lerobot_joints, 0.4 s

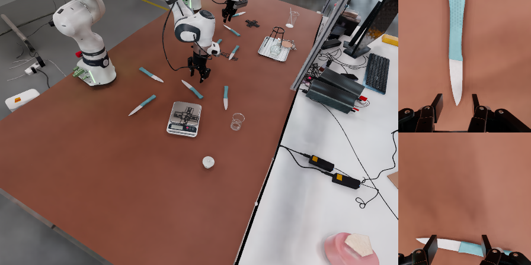R joints 8 21 18 -129 -8 147 -45, 470 -295 60, -5 0 -100, 97 -24 -5, 66. L joints -16 2 -1 -158 0 155 8, 349 425 55, -8 1 -100, -41 -91 2, 46. Camera 866 -1163 848, -21 55 -81, 88 46 8
{"right_j1.pos": 7.8, "right_j2.pos": 21.1, "right_j3.pos": 17.6, "right_j4.pos": -129.3, "right_j5.pos": -8.1, "right_j6.pos": 146.5, "right_j7.pos": -44.6, "right_grip.pos": 73, "left_j1.pos": -15.8, "left_j2.pos": 1.8, "left_j3.pos": -1.2, "left_j4.pos": -157.8, "left_j5.pos": -0.4, "left_j6.pos": 154.9, "left_j7.pos": 8.2, "left_grip.pos": 51}

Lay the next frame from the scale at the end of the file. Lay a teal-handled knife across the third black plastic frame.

{"right_j1.pos": 4.3, "right_j2.pos": 15.3, "right_j3.pos": 12.3, "right_j4.pos": -134.1, "right_j5.pos": -4.2, "right_j6.pos": 148.7, "right_j7.pos": -33.6, "right_grip.pos": 73, "left_j1.pos": -12.5, "left_j2.pos": -0.8, "left_j3.pos": 1.5, "left_j4.pos": -161.8, "left_j5.pos": 3.1, "left_j6.pos": 158.8, "left_j7.pos": 34.0, "left_grip.pos": 51}
